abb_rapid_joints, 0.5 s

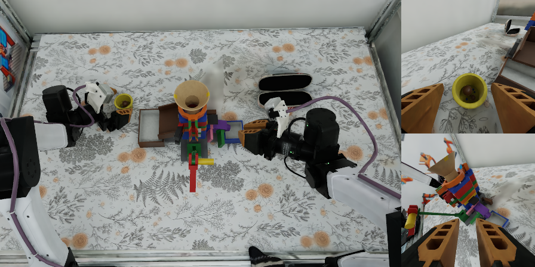R joints 12 85 32 27 -46 8, 330 -109 142, 45 84 -31, 71 -54 -44, 25. L joints 7 125 59 29 53 32, 484 236 34, 60 -72 -35, -77 -64 -1, 77. Camera 5 -2 845, 42 0 -91, -1 -100 -1
T_ROB_R: MoveAbsJ [12.4,85.2,32.2,27.3,-46.4,7.9], vmax, fine, tool0;
T_ROB_R: g_MoveTo 25.3;
T_ROB_L: MoveAbsJ [6.8,125.1,59.2,29.3,52.9,31.6], vmax, fine, tool0;
T_ROB_L: g_MoveTo 76.6;

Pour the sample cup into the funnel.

T_ROB_R: g_MoveTo 25.6;
T_ROB_L: MoveAbsJ [6.4,125.4,59.2,29.4,52.9,31.5], vmax, fine, tool0;
T_ROB_L: g_MoveTo 73.3;
